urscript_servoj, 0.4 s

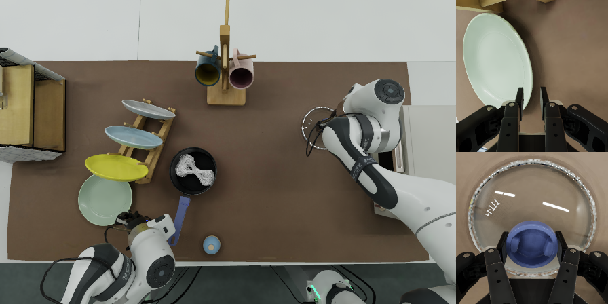R joints 0 26 2 -104 -1 130 -12, 645 -385 36, -1 -1 -100, 26 -96 0, 59. L joints 1 -33 -44 -165 21 134 -25, 325 337 68, 25 54 -80, -31 -74 -60, 23. Camera 453 -2 879, 11 0 -99, -1 -100 0
servoj([-0.0019, 0.4471, 0.0343, -1.8108, -0.0227, 2.2627, -0.2020]) # right
rq_move(85) # right
servoj([0.0253, -0.5711, -0.7723, -2.8802, 0.3618, 2.3424, -0.4441]) # left
rq_move(187) # left

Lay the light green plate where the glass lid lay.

servoj([-0.0019, 0.4468, 0.0343, -1.8108, -0.0227, 2.2595, -0.2020]) # right
rq_move(203) # right
servoj([0.0212, -0.6059, -0.7578, -2.9064, 0.3882, 2.3493, -0.4116]) # left
rq_move(185) # left
